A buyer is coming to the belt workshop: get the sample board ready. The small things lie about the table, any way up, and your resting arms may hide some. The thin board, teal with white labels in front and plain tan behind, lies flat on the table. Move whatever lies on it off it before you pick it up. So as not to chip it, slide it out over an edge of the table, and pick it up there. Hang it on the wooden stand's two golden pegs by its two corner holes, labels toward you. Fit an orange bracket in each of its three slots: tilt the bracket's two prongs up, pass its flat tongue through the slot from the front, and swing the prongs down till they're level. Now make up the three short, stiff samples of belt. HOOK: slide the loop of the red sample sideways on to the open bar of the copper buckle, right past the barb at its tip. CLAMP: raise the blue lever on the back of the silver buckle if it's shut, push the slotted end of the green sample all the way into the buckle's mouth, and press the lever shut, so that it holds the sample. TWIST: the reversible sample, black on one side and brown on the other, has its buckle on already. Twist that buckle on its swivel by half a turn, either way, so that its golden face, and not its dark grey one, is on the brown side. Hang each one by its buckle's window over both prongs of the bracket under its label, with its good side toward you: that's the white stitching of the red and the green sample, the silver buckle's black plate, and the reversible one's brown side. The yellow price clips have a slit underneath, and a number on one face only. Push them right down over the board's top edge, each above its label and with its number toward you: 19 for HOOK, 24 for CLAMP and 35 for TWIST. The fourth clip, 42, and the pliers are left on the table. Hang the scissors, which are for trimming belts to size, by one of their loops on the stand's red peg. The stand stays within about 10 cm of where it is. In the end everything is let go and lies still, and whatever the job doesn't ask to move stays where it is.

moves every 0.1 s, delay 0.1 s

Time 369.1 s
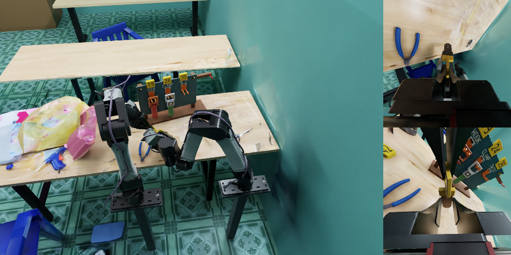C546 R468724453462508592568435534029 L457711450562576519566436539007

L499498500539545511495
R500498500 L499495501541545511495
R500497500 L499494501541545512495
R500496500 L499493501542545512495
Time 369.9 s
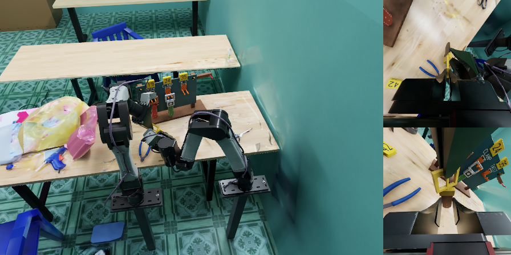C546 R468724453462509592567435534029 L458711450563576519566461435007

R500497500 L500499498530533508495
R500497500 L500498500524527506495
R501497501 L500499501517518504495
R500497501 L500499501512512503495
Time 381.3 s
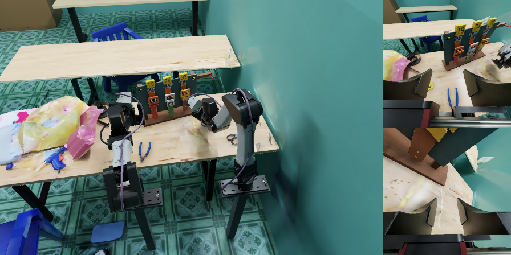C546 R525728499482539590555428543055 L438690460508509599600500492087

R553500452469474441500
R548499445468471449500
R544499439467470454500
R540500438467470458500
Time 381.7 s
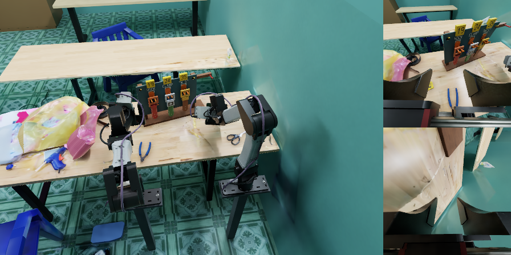C546 R542725489494564577502423564055 L438690460508509599600500492087

R537501438467471461500
R536501442468474464506
R536500445470477466506
R528510456472481473521
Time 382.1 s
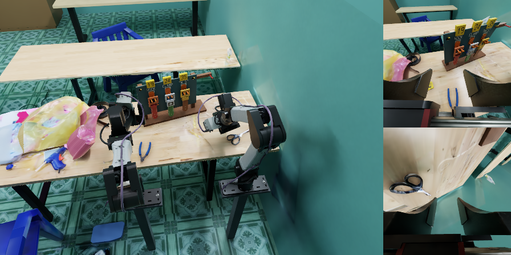C546 R554724476503581559460447575058 L438690460508509599600500492087

R520520466473485479518
R514524474477491485520
R511524478480495489510
R509513481486498492506
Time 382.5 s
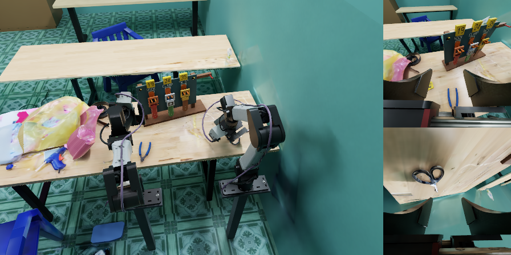C546 R558730470510590543441470575084 L438690460508509599600500492087

R509504484490500493500
R508500485492500494500
R508499485493501494500
R508499486493501495500
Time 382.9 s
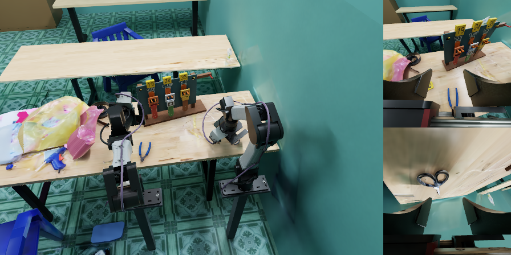C546 R559733469511591540440474575086 L438690460508509599600500492087

R508499486493501495500
R507499486493501496500
R505501487494500496500
R504502488495500498500
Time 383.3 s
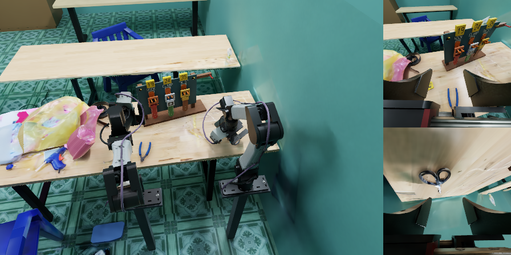C546 R560732468514591538439478576086 L438690460508509599600500492087

R502501491496500499500
R500500495
R500499498
R499498501
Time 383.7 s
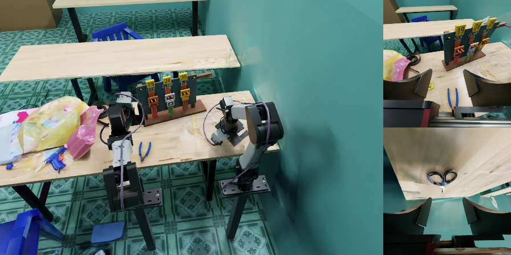C546 R561733465516593534439483577086 L438690460508509599600500492087

R499498502
R499498502
R499498502
R499498502
R499499501
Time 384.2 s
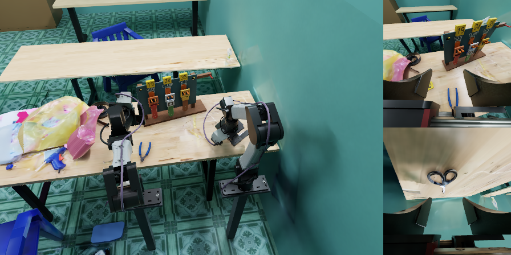C546 R561732465516593534439482577086 L438690460508509599600500492087

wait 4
R494507498498501500500
R490513496495502500500
R487523493491500499500
R486532490486498497500
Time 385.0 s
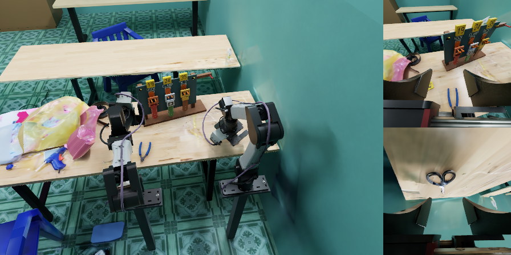C546 R559733465516593533439483577086 L438690460508509599600500492087

R489533487485497496500
R492530486487497496500
R496522487490499497500
R499518489492500497500
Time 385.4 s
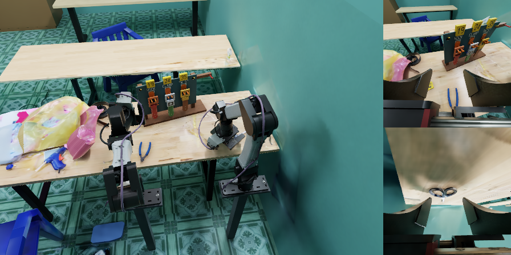C546 R556741463517596523435494576086 L438690460508509599600500492087

R501513491494501498500
R501511492495502498500
R501509493496502498500
R501509493496501498500
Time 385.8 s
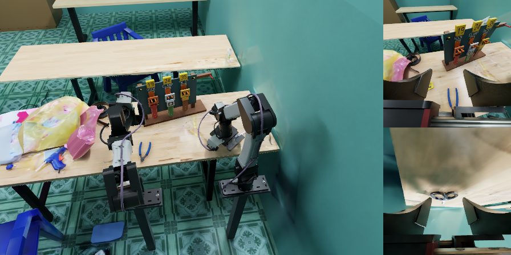C546 R555743462518596520434496575086 L438690460508509599600500492087

R501508493496501498500
R501508493496501498500
R501507494497501498500
R502504495
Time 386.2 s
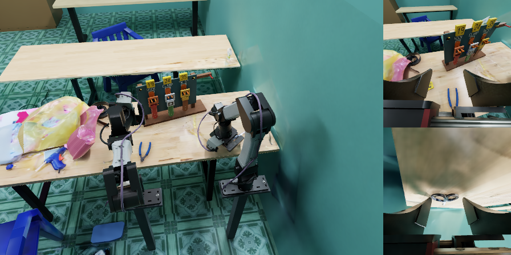C546 R555744461519596518435498576086 L438690460508509599600500492087

R502502496
R502501497
R501501497
R501502497
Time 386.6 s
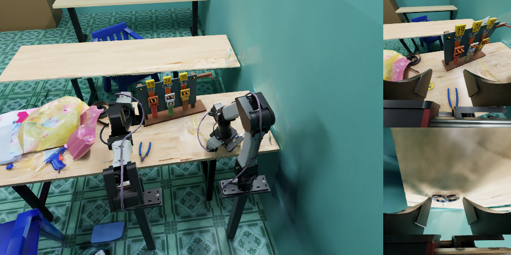C546 R555745461520596518435499576086 L438690460508509599600500492087

R501502497
R501502497
R501502497
R501501497
R501501497
R501501498
R500501498
R500501498
hold
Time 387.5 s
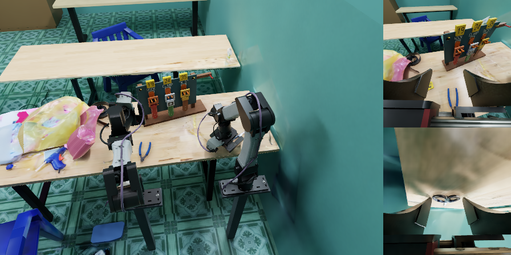C546 R556745461520596517435500576086 L438690460508509599600500492087

hold
hold
hold
R500500500500500501472
R500500500500500501472
